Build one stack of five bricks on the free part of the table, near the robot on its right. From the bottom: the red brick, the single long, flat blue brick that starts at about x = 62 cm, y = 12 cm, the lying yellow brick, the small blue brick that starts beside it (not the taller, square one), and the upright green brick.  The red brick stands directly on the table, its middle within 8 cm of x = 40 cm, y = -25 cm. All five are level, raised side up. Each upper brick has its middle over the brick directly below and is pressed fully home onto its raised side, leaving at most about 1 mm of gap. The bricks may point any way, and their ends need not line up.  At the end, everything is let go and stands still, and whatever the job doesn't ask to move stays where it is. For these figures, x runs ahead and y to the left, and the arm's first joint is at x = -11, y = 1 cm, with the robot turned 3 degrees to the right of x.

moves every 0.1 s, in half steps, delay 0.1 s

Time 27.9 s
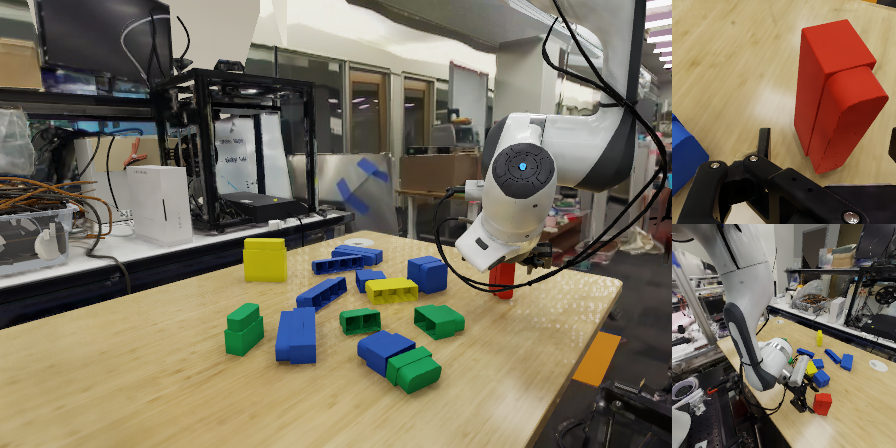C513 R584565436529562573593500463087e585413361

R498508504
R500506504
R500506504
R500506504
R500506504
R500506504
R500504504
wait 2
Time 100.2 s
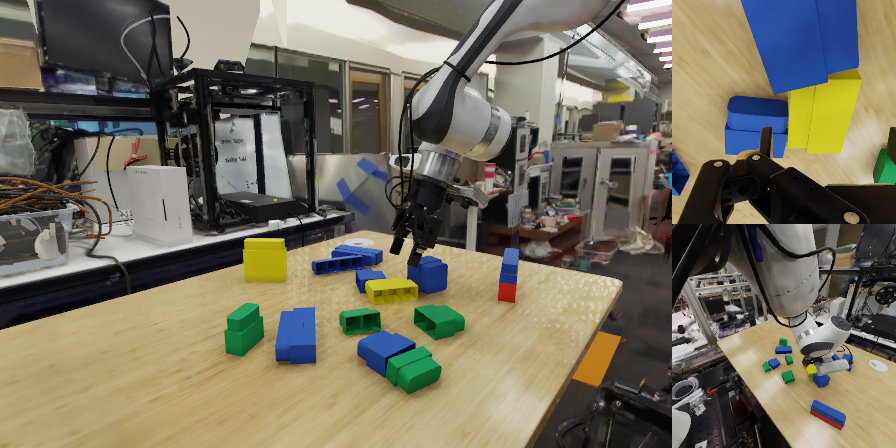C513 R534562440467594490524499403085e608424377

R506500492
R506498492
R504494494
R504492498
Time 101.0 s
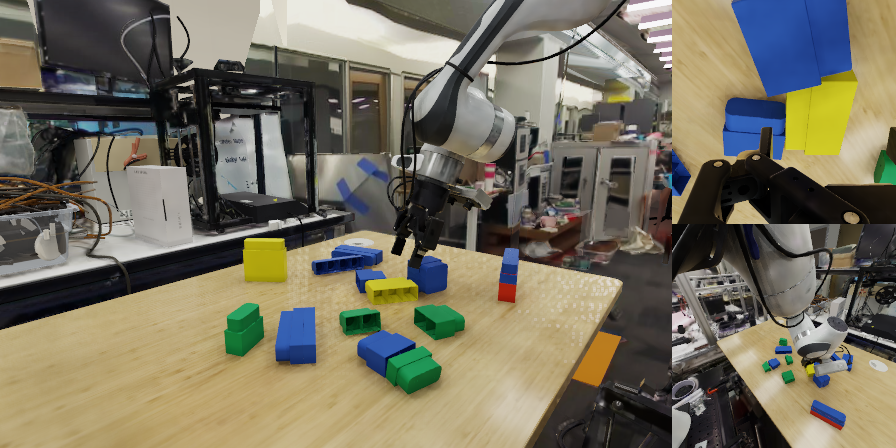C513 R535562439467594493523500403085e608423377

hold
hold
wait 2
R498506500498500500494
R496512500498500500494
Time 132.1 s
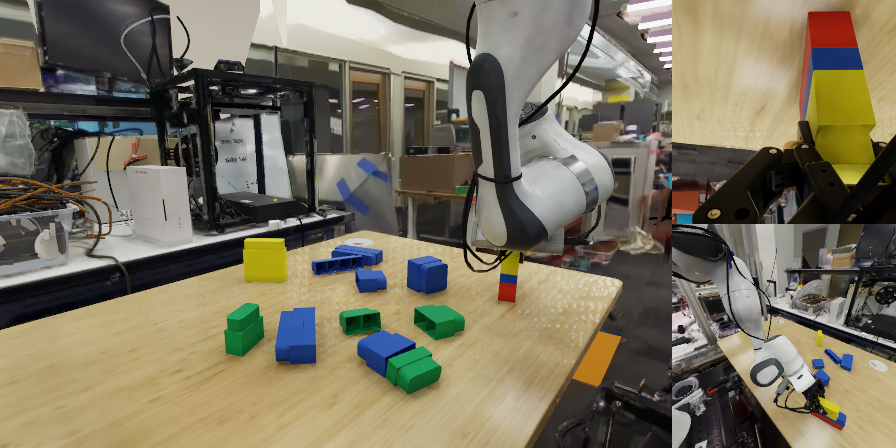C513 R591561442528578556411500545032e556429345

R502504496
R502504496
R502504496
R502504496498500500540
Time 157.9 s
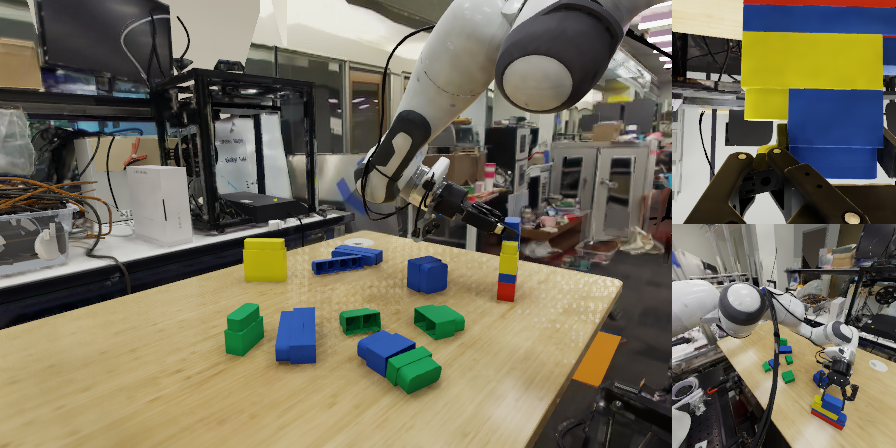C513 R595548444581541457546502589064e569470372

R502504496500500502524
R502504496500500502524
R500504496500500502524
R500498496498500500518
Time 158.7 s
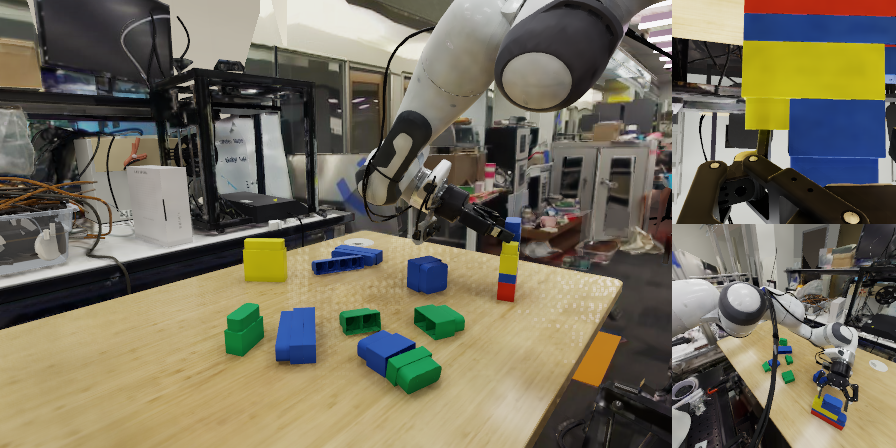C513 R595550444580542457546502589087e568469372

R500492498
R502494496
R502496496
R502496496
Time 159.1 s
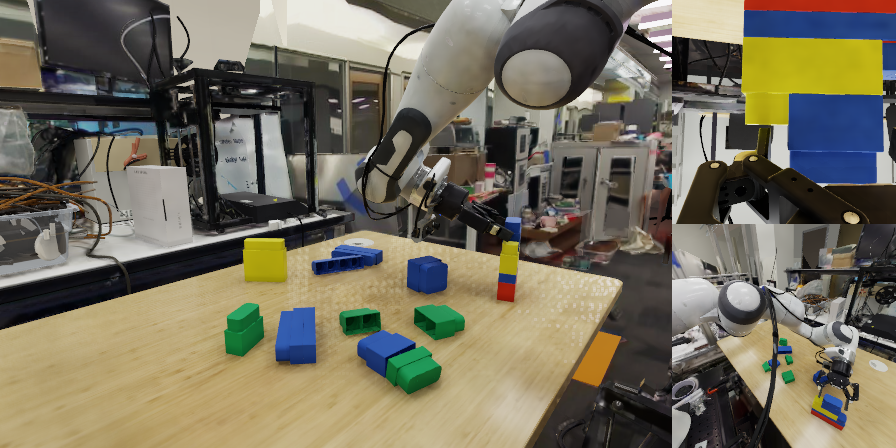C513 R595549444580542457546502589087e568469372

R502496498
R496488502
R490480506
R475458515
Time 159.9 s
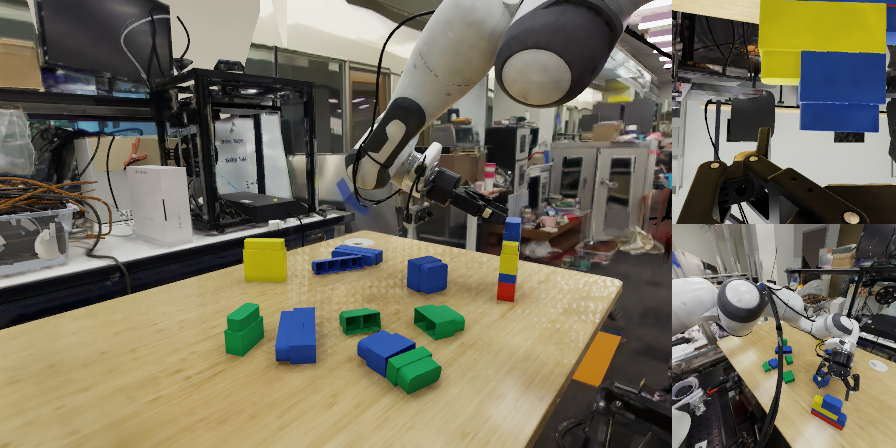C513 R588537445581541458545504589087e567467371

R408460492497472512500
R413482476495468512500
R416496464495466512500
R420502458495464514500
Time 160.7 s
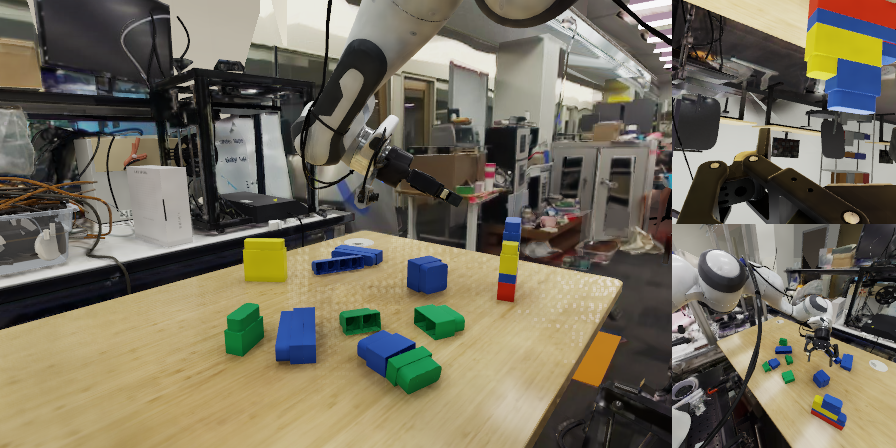C513 R561532437585550482514511598087e553451354

R428510459495468518500
R424512458495466518500
R426514461495466518500
R424516462495466518500
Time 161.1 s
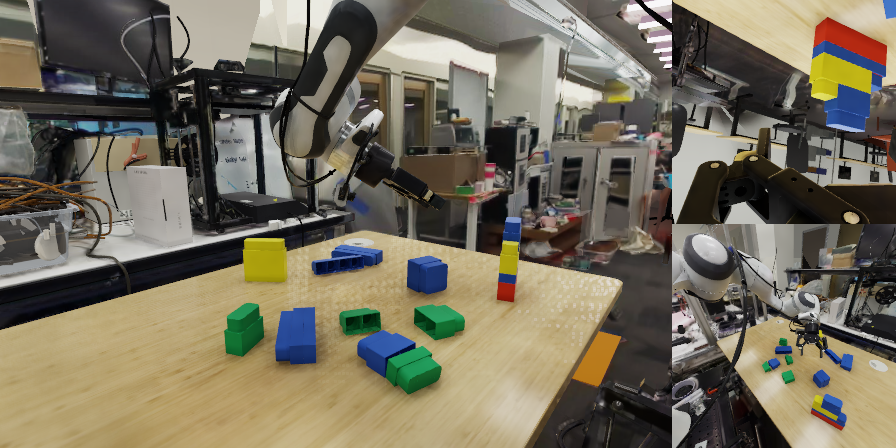C513 R550532431583555493499514599087e550443346

R422516462495466518500
R424516464495468518500
R422516464495466518500
R420518464495466518500
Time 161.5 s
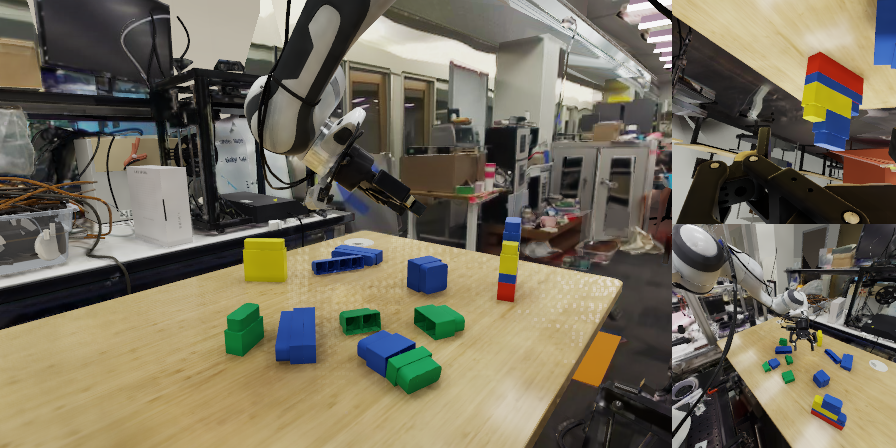C513 R538535425579561505482517597087e548438338

R423518466495466518500
R421518466495466518500
R419520466495466518500
R419518468495468518500
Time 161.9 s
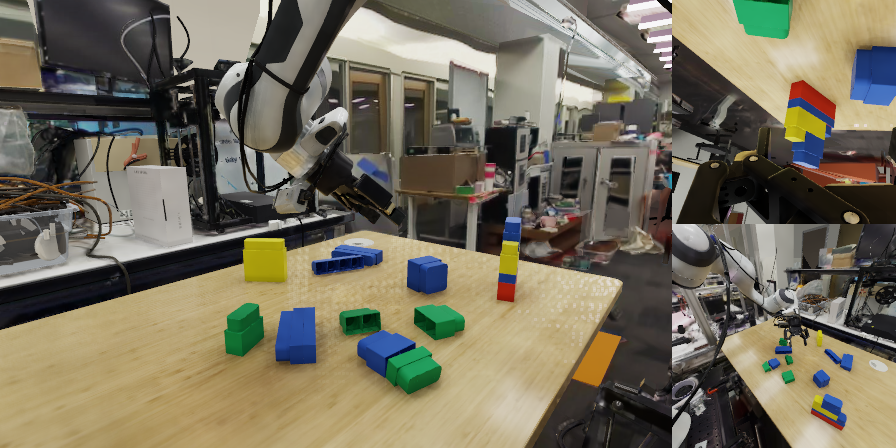C513 R524537418572567517462517591087e547433331

R417520466495466518500
R415520466495466518500
R419520466495466518500
R417522466495466518500
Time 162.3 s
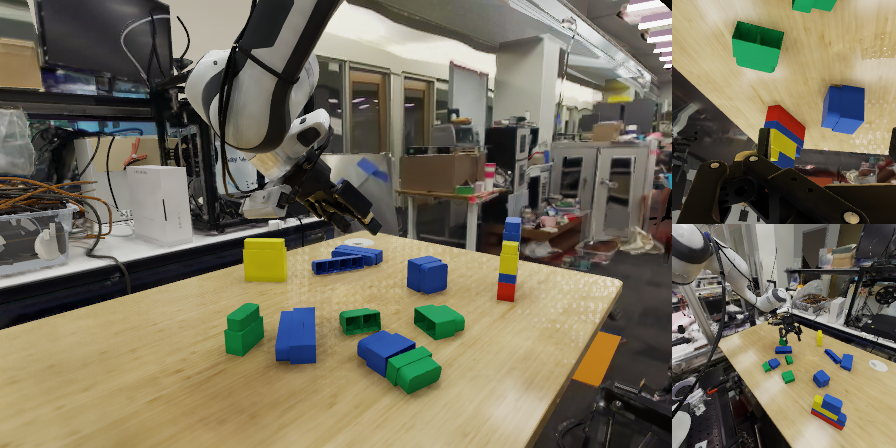C513 R512541412563573527446516583087e547431327

R417524466495466518500
R417524466495468518500
R417526466495468518500
R415528466495468518500
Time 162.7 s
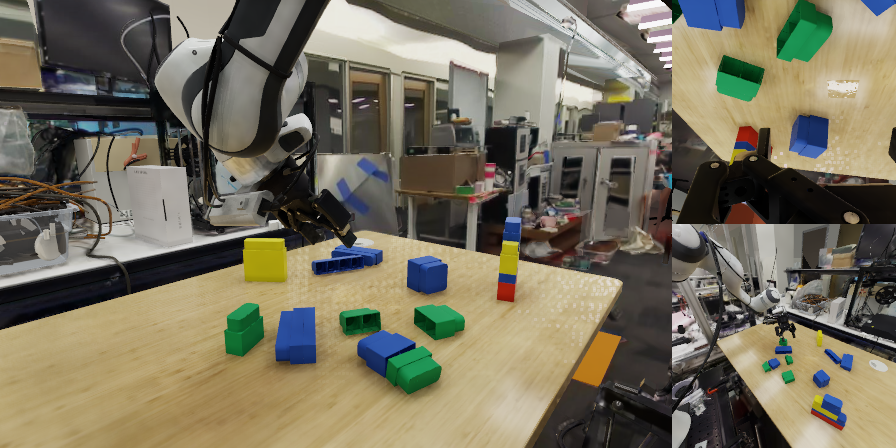C513 R501544407554577533434514574087e547429323

R421526470495470516500
R421528470495470516500e502496502
R419532470495468516500e500500502
R433528477495474516500
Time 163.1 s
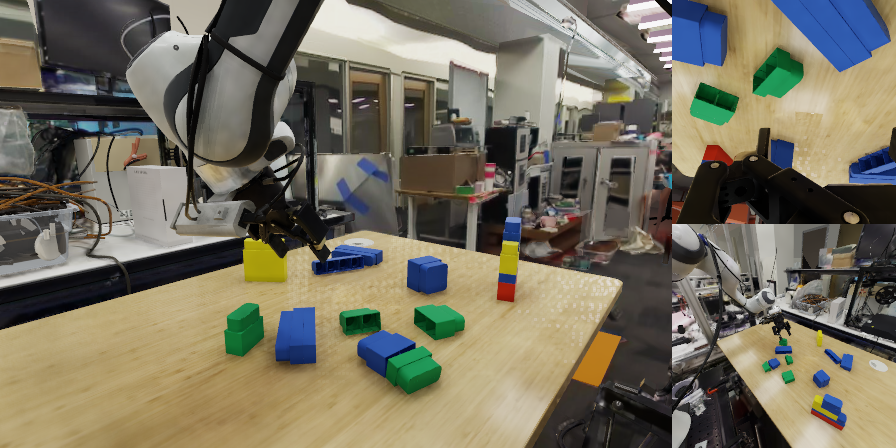C513 R487548400541582540421511560087e547429321

R433530477495474516500
R431534479495474516500
R447526488497480512500
R447530486497482512500
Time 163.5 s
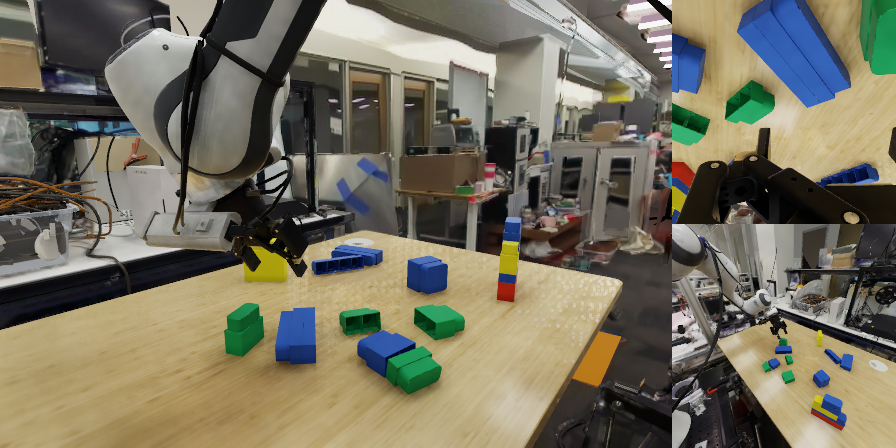C513 R478552395531585542413507549087e546430320

R448532490498482510500
R454530494498484510500
R456532496500486508500
R458530498500486508500
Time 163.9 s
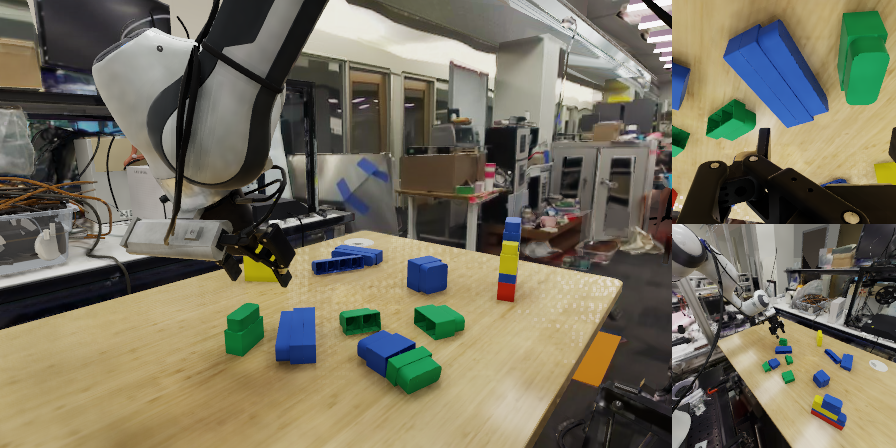C513 R474554392526587543410505543087e546431320

R458528500500488508500
R464522502500490508500
R466520504500492508500
R468520507500494506500
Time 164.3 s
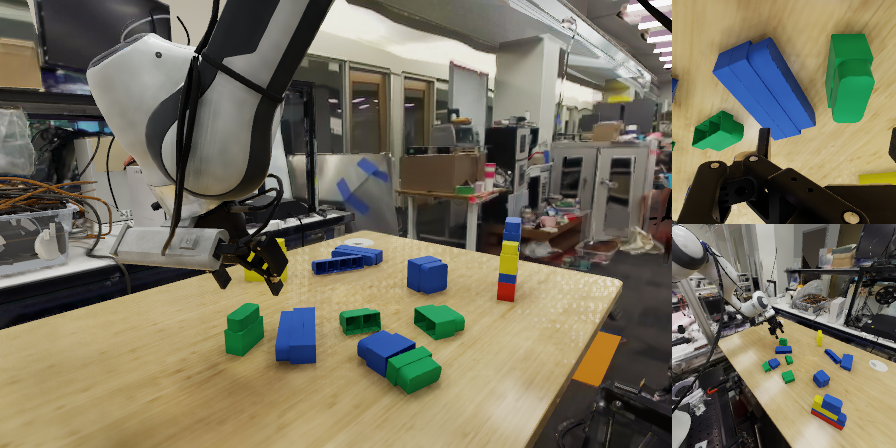C513 R470556390521588543408504538087e545431320

R468520507500494506500
R470520507502494506500
R466520508502494506500
R466520508502494506500
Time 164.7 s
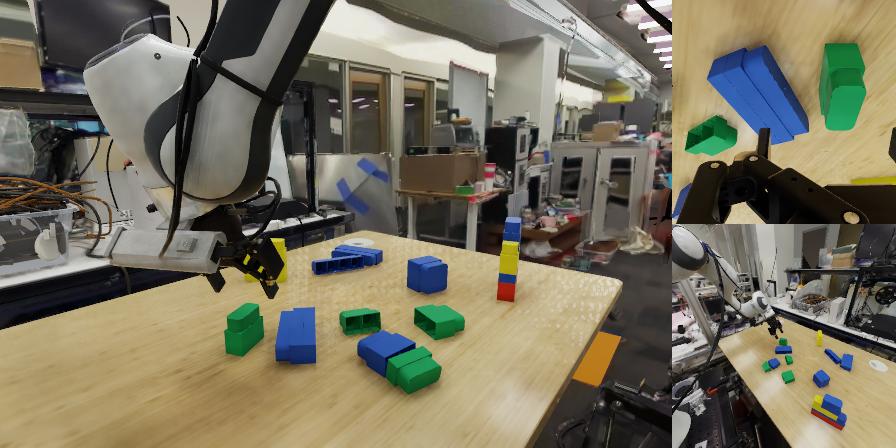C513 R468557389519588543406503535087e545432320

R470518509502496506500
R473518511502496506500
R475516513502498506500
R477514513
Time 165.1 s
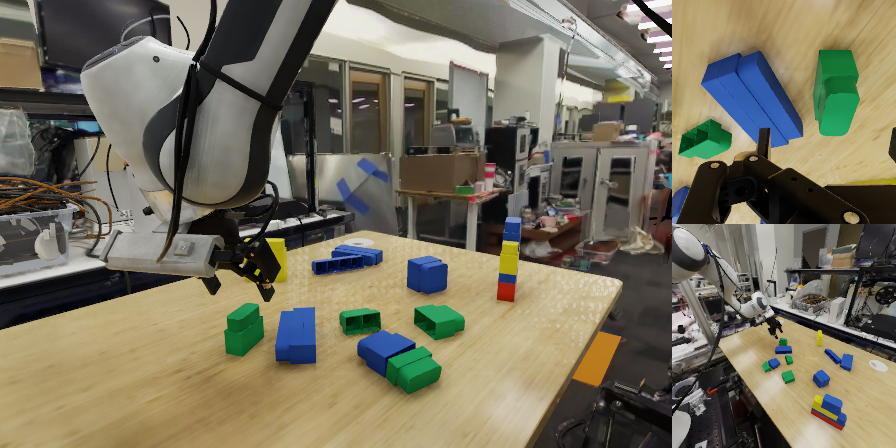C513 R467558389518588544406502534087e545433320

R479514513
R479514513
R483512513
R487510511
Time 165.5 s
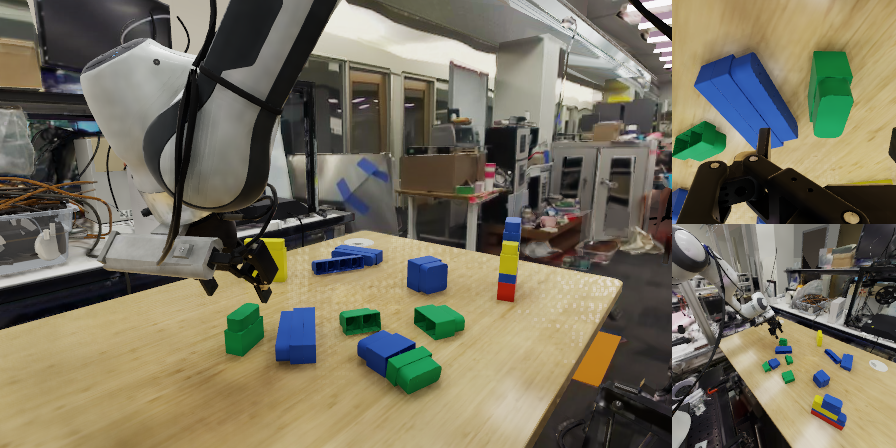C513 R466559389516588544406501533087e544434320

R492506506
R496502502
hold
R500496496
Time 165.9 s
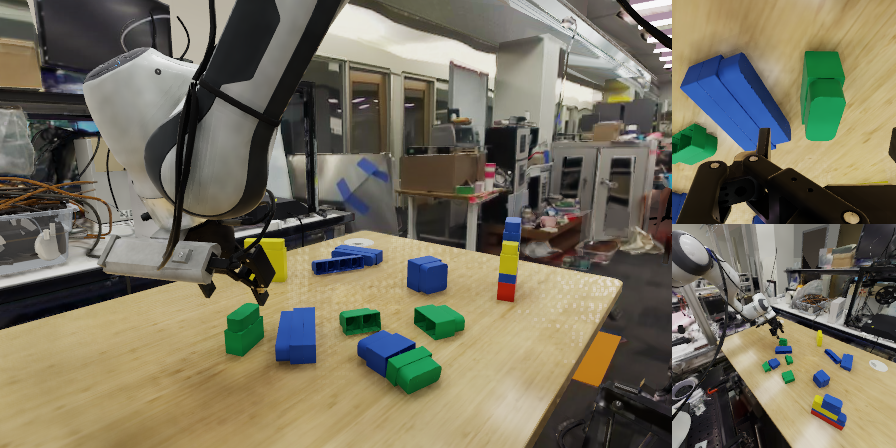C513 R464560391516588544406500533087e544435321

R502496496
R504498498
R504498498
R504498498
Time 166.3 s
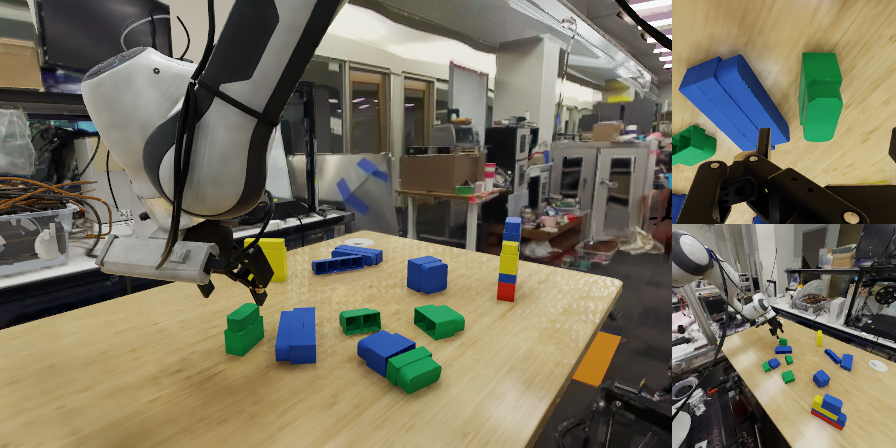C513 R464560390515588544406500533087e544435321

R504498498
R504498498
R504498498
R504498498
R504498498
R504498498
R504498498
R504498498
R504498498
R504502500
R504506502
R502516508
R497526512500502498500
R495540516
R493554520500504500500
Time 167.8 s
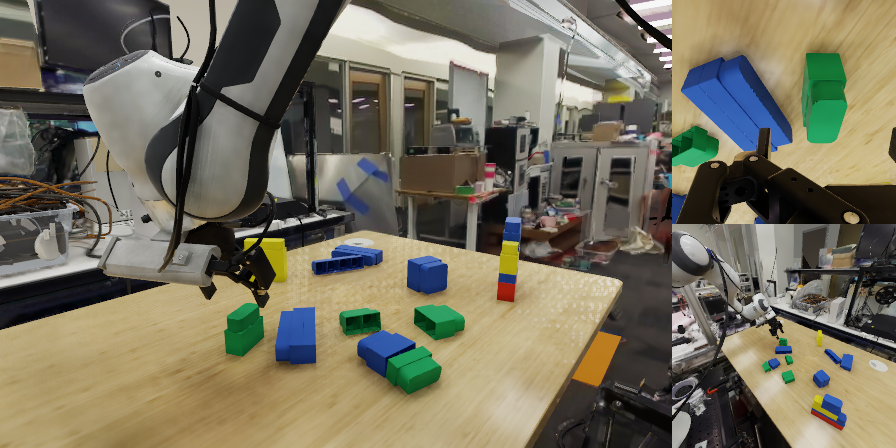C513 R465561391516588544406500534087e544436321

R489560522
R485558519
R481552517
R479544515
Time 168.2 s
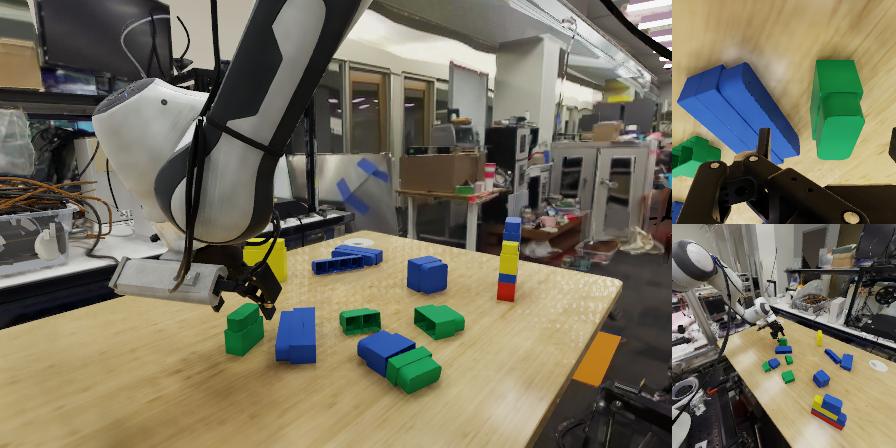C513 R467567392518588544406502535087e542440322

R477538513
R477534511
R478528509
R484526507
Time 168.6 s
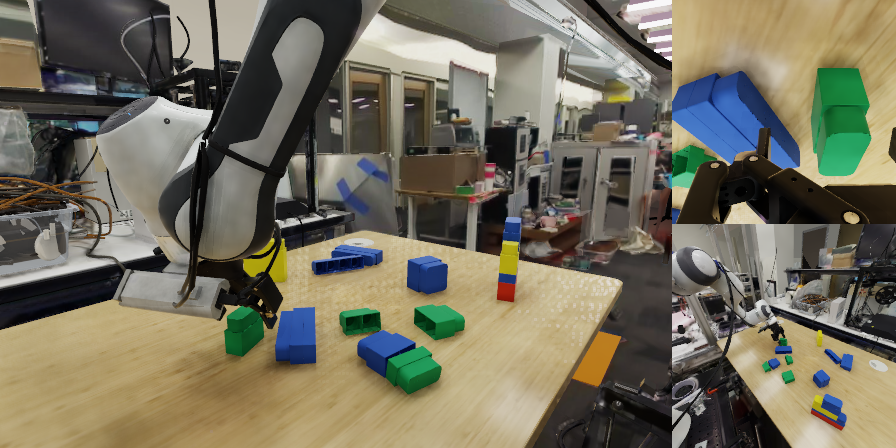C513 R467571393519587545406502535087e542443323

R488526505
R490524504
R490522504
R490518504
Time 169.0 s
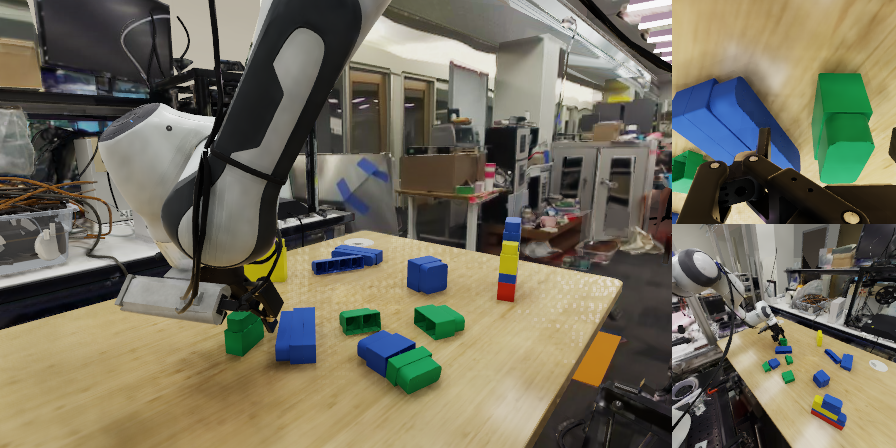C513 R467572393518588545406502535087e541444323

R490516504
R490514504
R490514504
R490514504
R490514504
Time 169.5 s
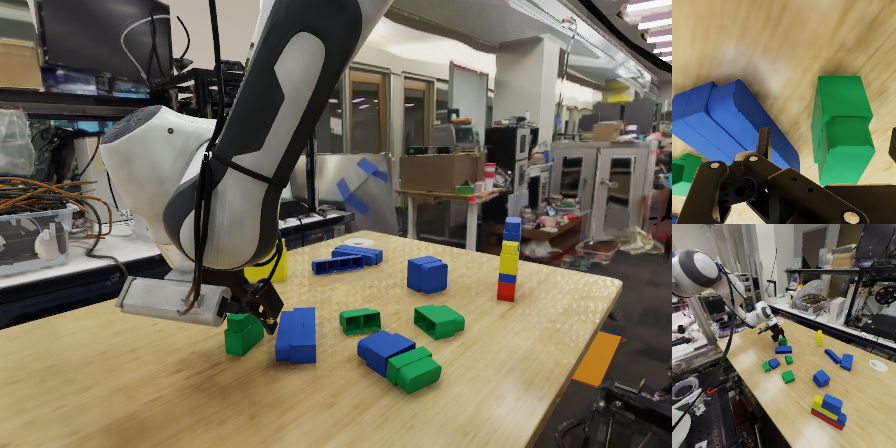C513 R467573393518588545406501535087e541445323

R492510502
R492506502
R492502500
R494500500
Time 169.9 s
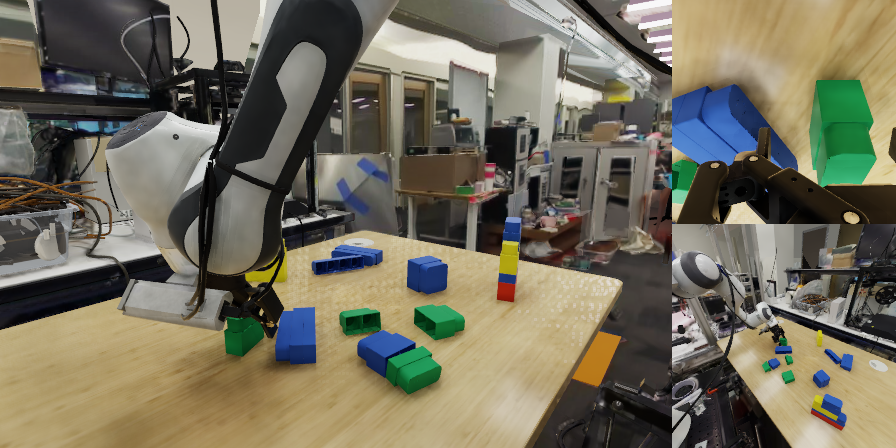C513 R466574394517588544406500535087e541446324

R496500498
hold
hold
hold
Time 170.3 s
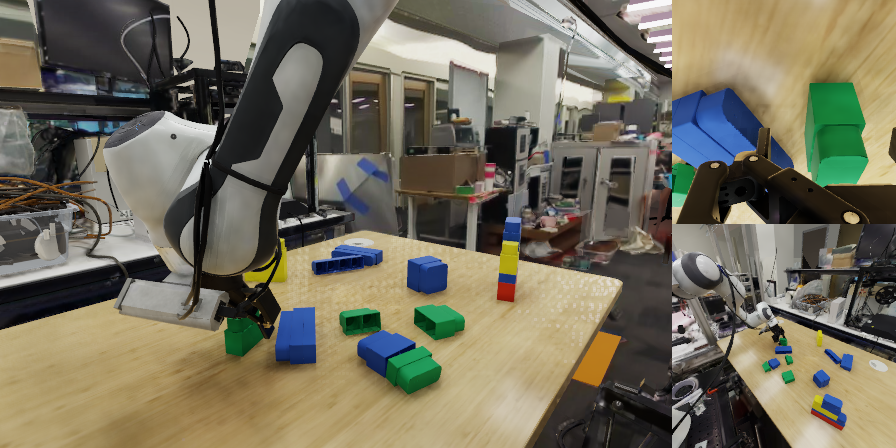C513 R465575394516588544406499535087e541446324

hold
hold
hold
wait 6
R502498500500500500460
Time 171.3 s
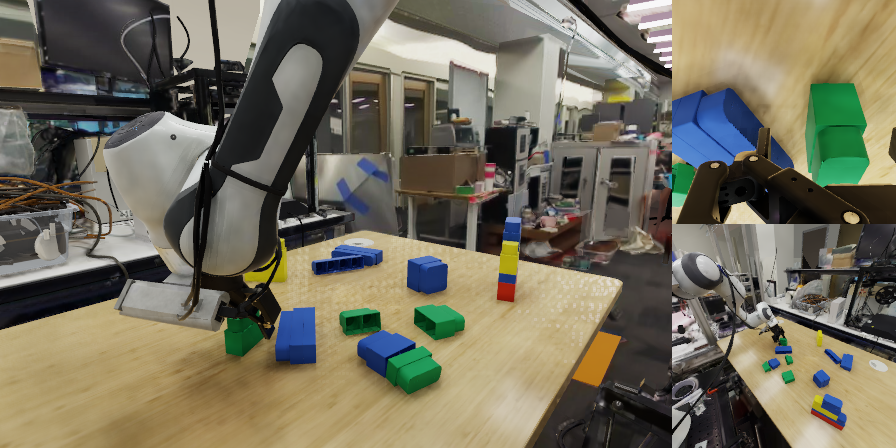C513 R466575394516588544406500535087e541446324

R502498500500500500460
R500498500500500500460
R500498500500500500460
R500498500500500500460
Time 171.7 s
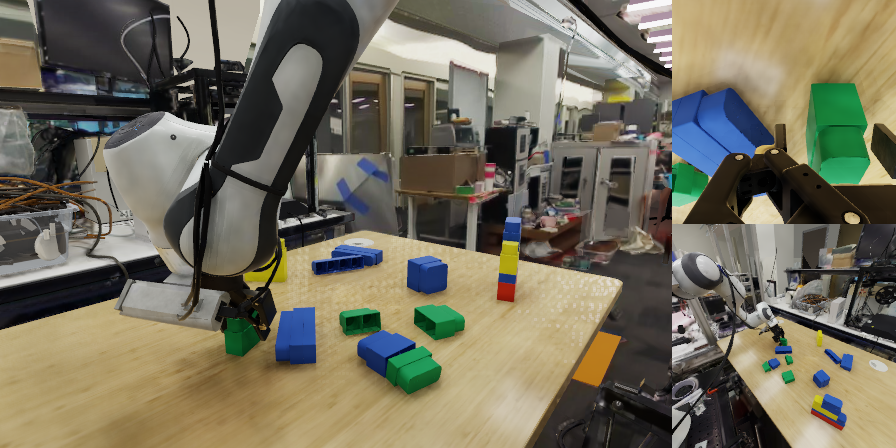C513 R466575394516588544406500535062e541446324

R500498500500500500460
R500498500500500500460
R500498500500500500461
R500498500500500500468
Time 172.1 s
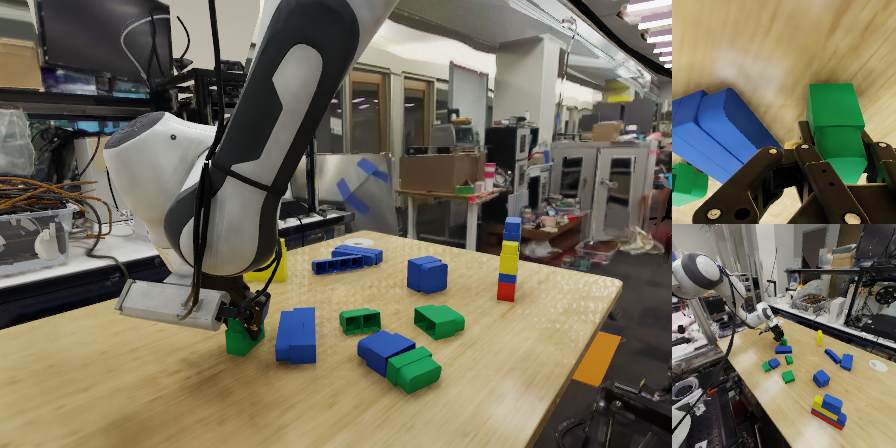C513 R466575394516588544406500535032e541446324

R500498500500500500468
R500498500500500500468
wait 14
R502488500
R502478500
R504450502
R508426502
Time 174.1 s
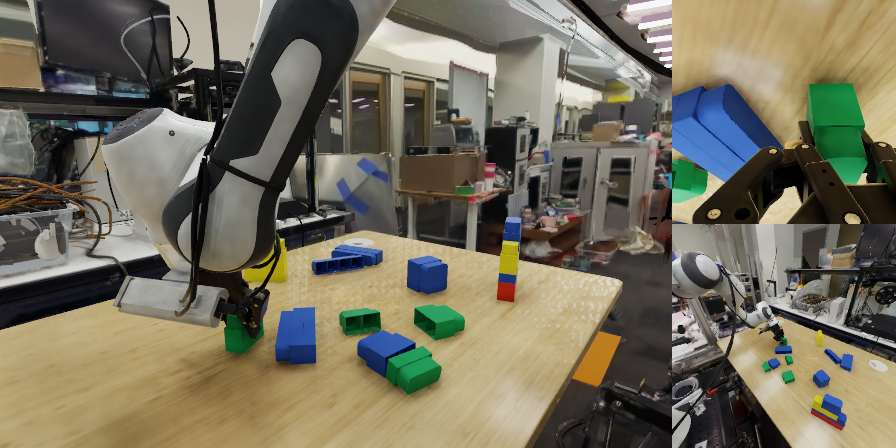C513 R465573394516588544406500535032e541445324

R541408512
R575402522498502498490
R599414527
R609430525500502498490
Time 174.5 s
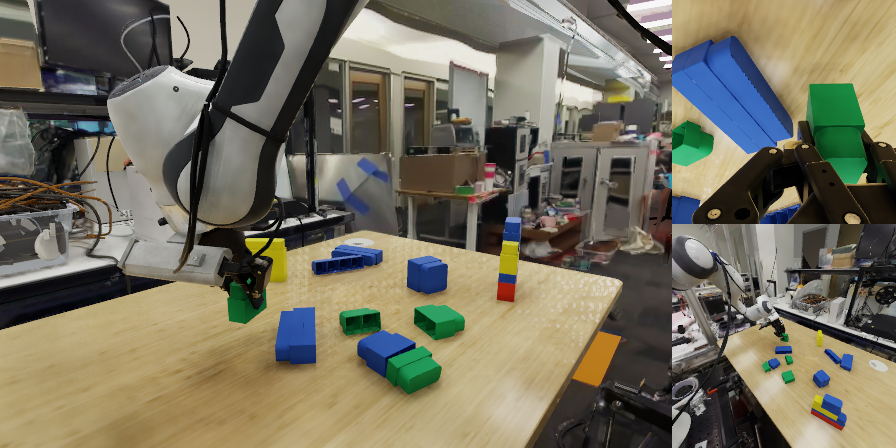C513 R468561398517588544407500536032e544436324

R605444521
R578466510
R576470510502498502490
R575468514
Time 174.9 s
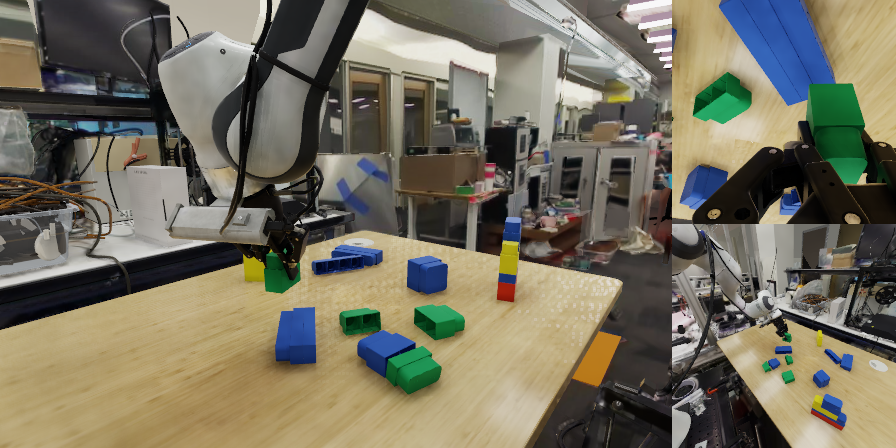C513 R483552402520588542408502539032e550424324

R583462522
R565468517
R569468517502496504490
R573468517
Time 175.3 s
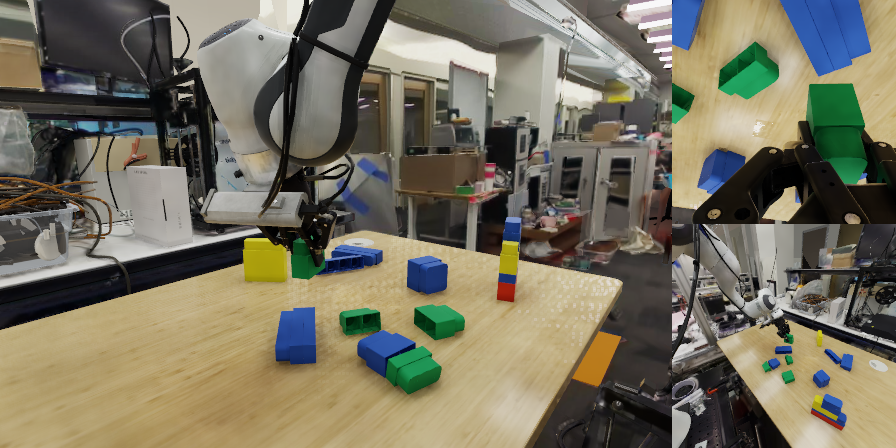C513 R493548406521588542408502540032e555417324

R583466524502498504490
R565474517
R567472519
R571472519
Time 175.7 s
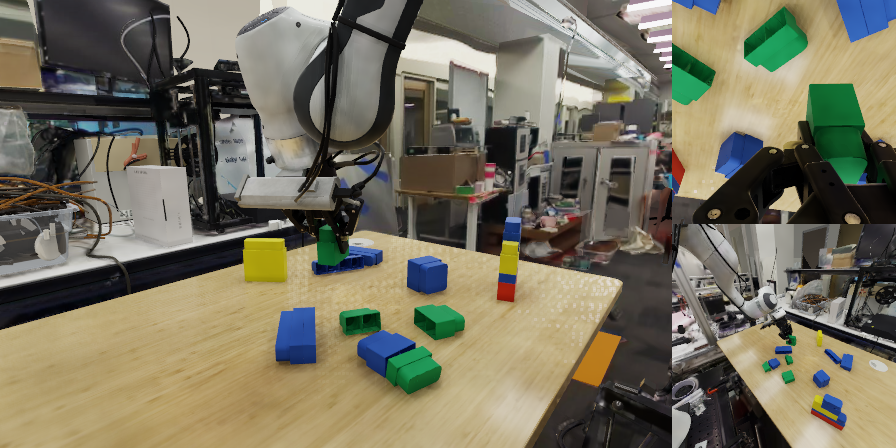C513 R502544410521588542409502541032e559412325

R581472524500496504490
R565478517
R567476519
R569474521502496504490
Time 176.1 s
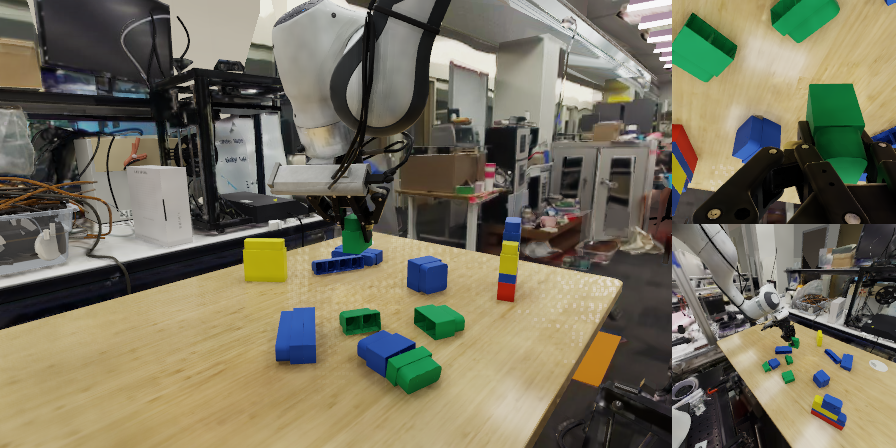C513 R513540415522588541409503542032e564407326

R579472524
R561480517502496504490
R565480517502496506490
R567478519502496506490
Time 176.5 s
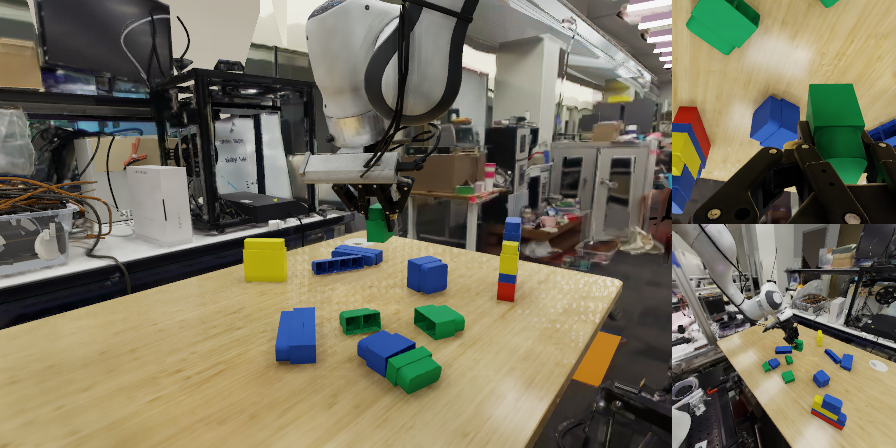C513 R523538419522588542410503543032e569404327

R579476524502498504490
R561480517
R563480517500496506490
R565480519500496506490
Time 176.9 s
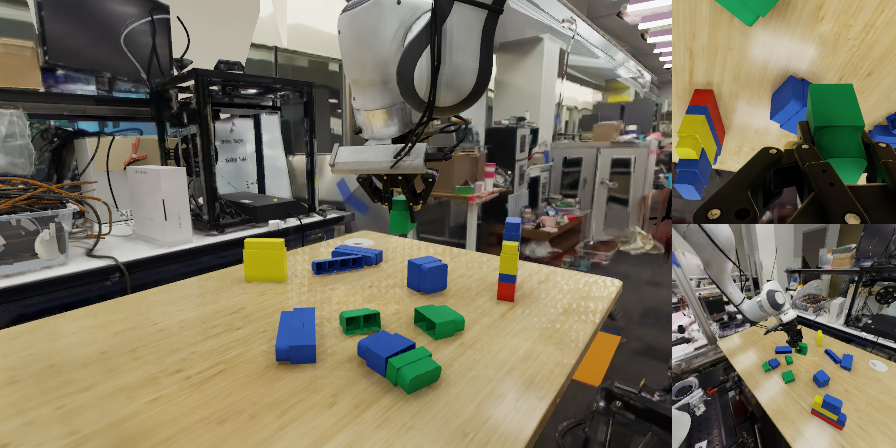C513 R534534423523588541411503545032e574400329

R577480524500496506490
R561484519502496506490
R563482519502496506490
R565482519502496504490
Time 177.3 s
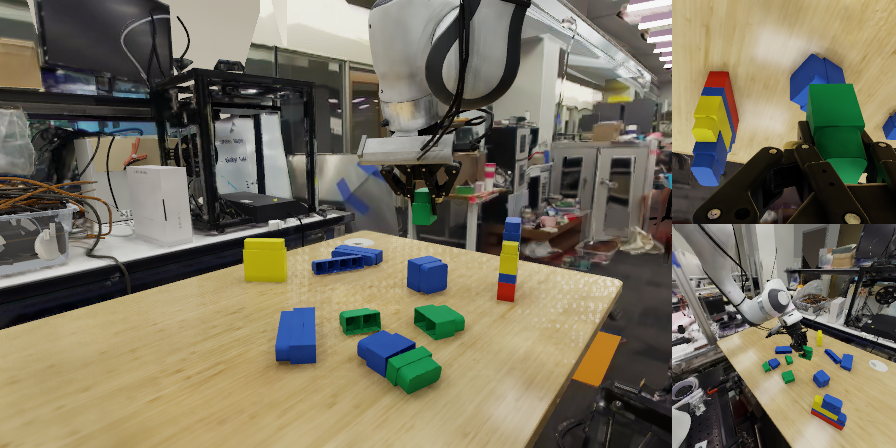C513 R545532428523588541411502546032e579398330

R575482524502496504490
R557486517502496504490
R559486519502496506490
R563488519500496506490
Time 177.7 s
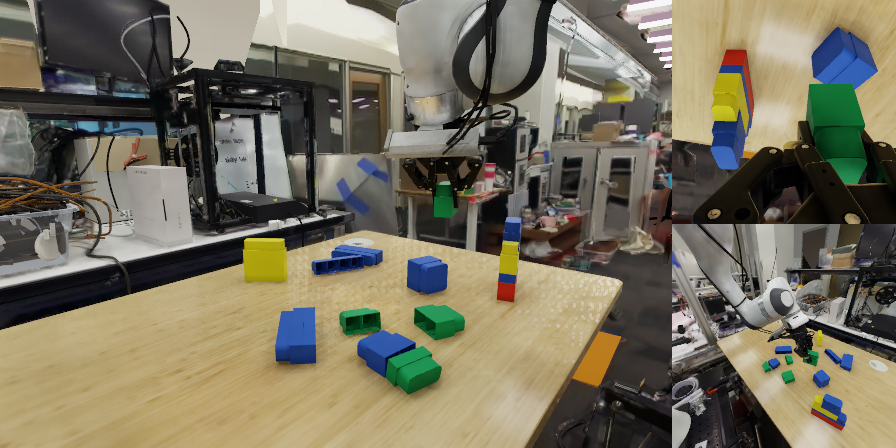C513 R556530432524588541412503547032e583396332

R573488523502496506490
R557490519502494506490
R559490519502494506490
R563492519502496504490
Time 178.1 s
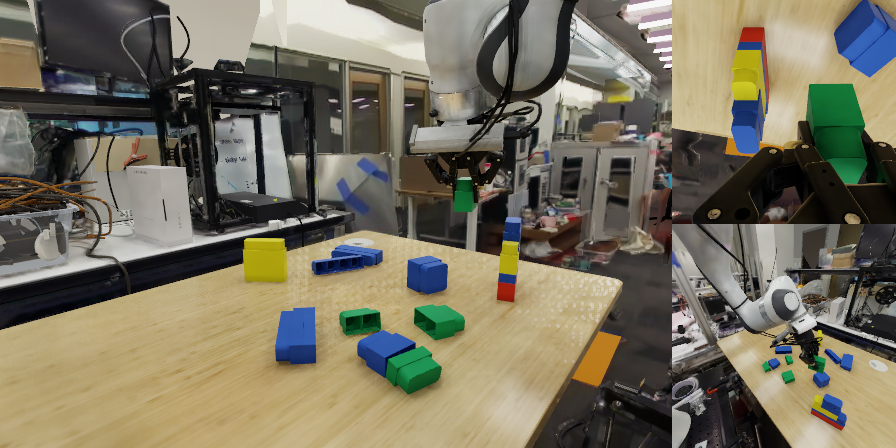C513 R567528437524588541412502547032e587394333

R565494521502496504490
R573496525502496504490
R577498528502496506490
R559498521502496506490
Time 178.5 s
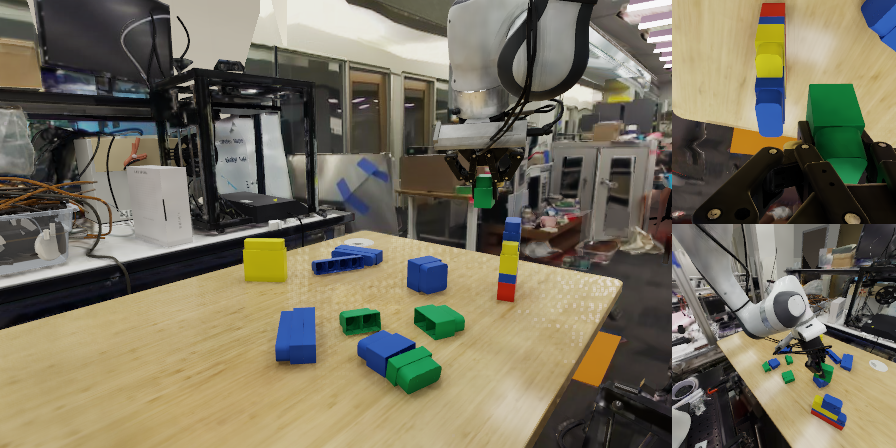C513 R578528441525588540413503549032e590394335

R557500521502496504490
R551502518502496504490
R537504516502496504490
R533510514502496504490
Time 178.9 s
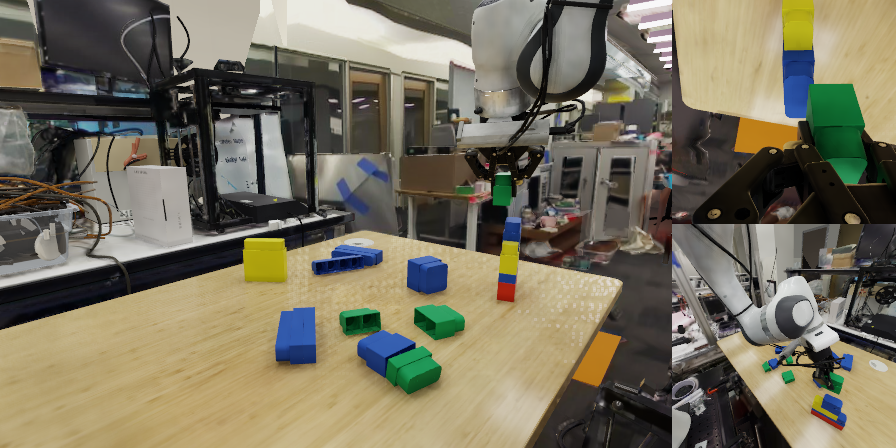C513 R587527444525588540413503549032e592394337

R527514513502496504490
R524520511502496504490
R514520509502496504490
R504526506502496504490
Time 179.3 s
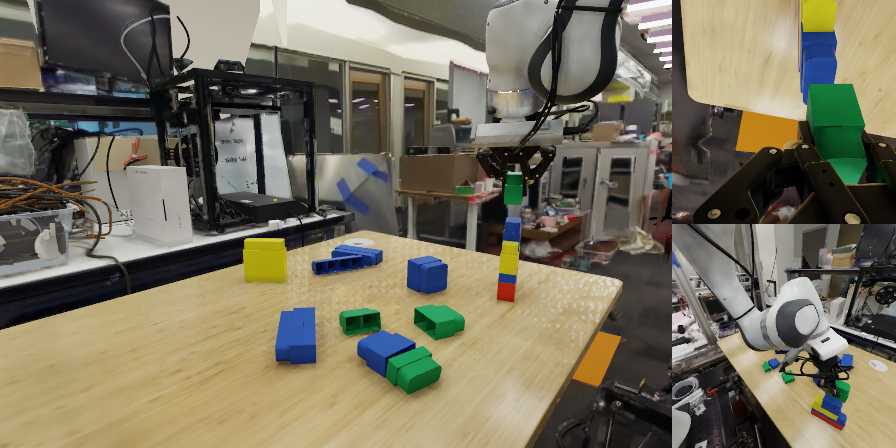C513 R593528446525588540413503549032e593394339

R496528504502496504490
R492530502502496504490
R492530502
R492530502
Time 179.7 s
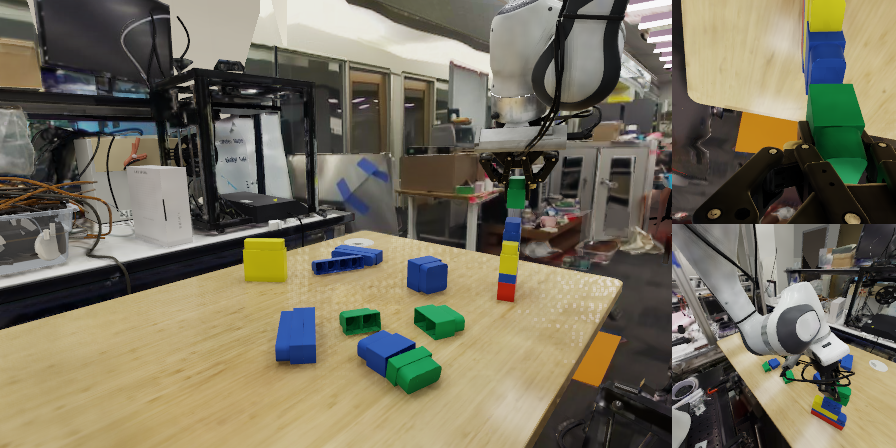C513 R594530446525588540413503549032e592395341

R492530502
R492524504
R492520504
R492514504
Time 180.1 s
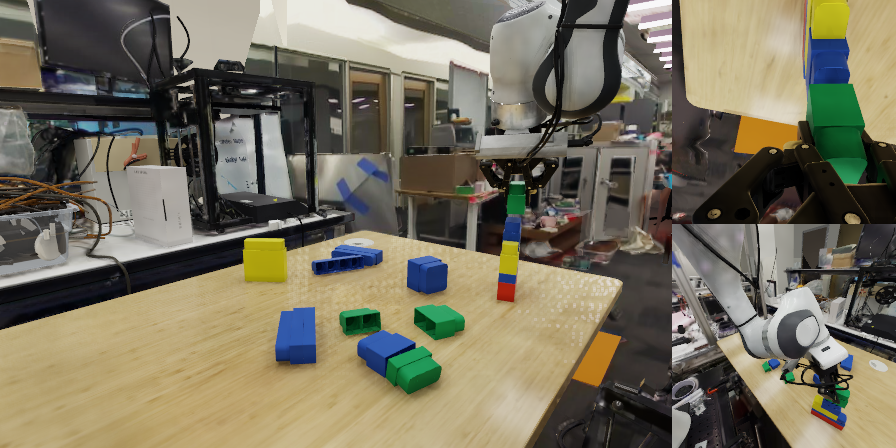C513 R594533446525588540412503548032e590397342

R492512506504498504490
R490510506504498504490
R492510506
R494508504
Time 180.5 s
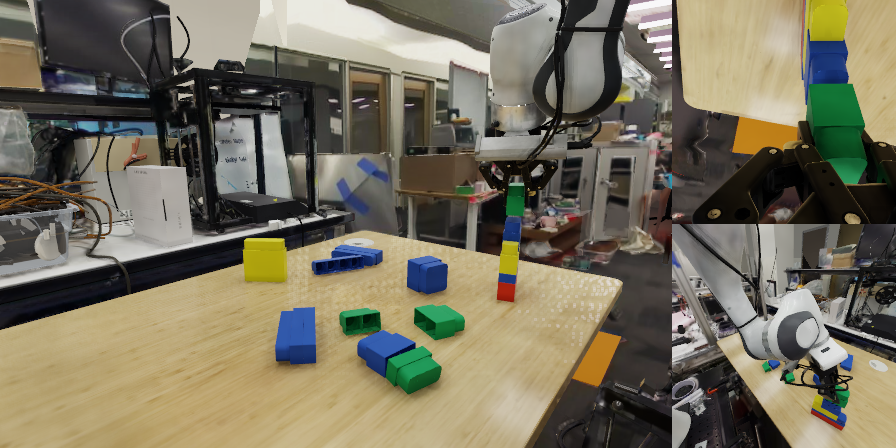C513 R593533447524588540412502547032e589397342

R498506502
hold
hold
hold
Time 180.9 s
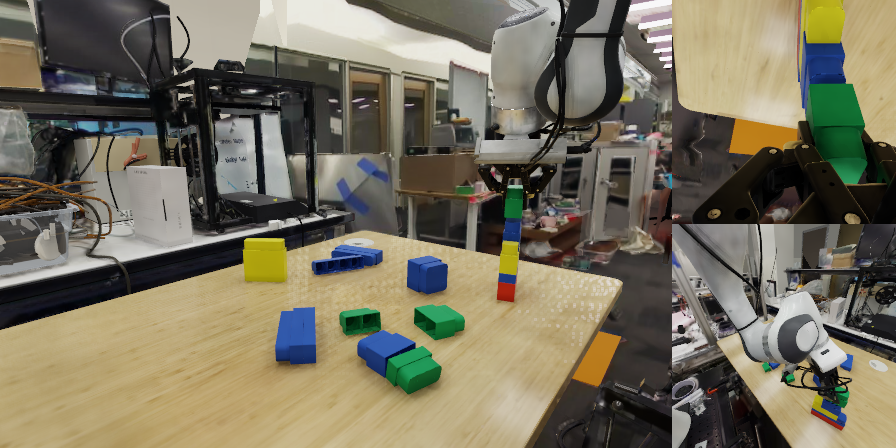C513 R593534447523588541412501547032e589398343

hold
hold
R498504498
R498510496
R498516496
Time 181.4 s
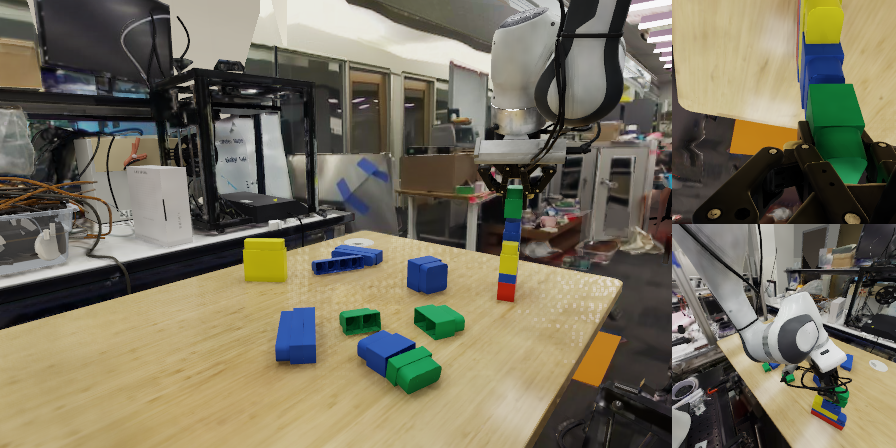C513 R593534447523588541412500548032e588398343

R498520494
R500516494
R500510496
R500506496
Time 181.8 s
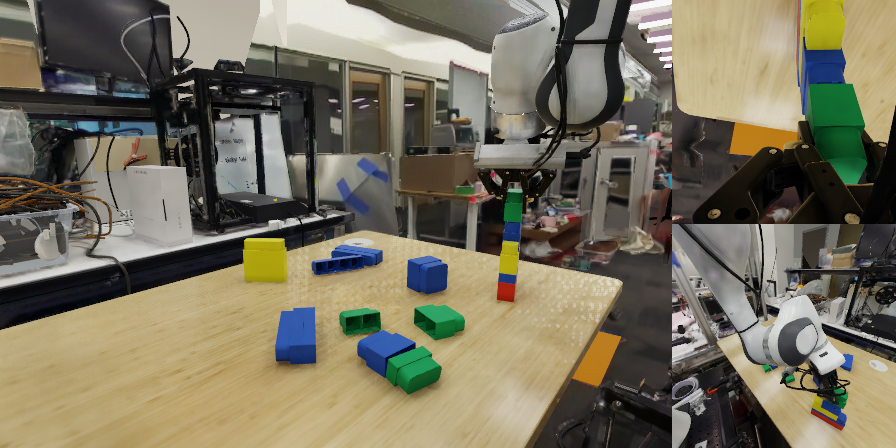C513 R593537446523588541412500548032e587399344

R498502498
hold
hold
hold
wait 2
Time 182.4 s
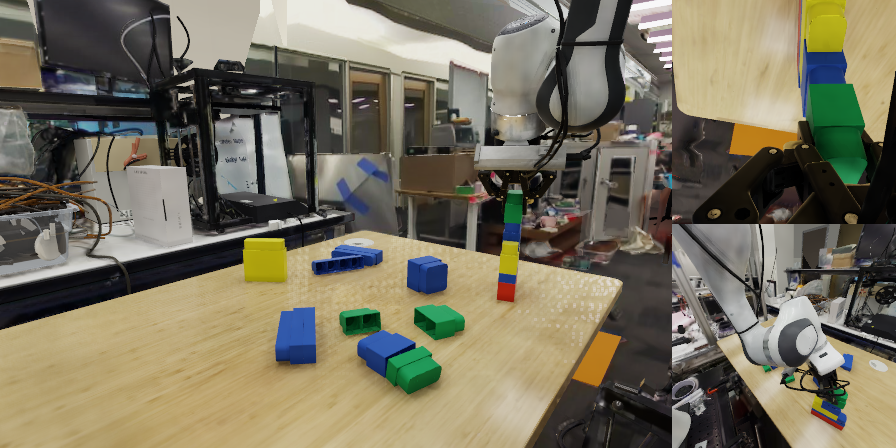C513 R593537446523588541412501547032e587399344

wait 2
R500506498
R500512498500498500490
R500516498
R500514498
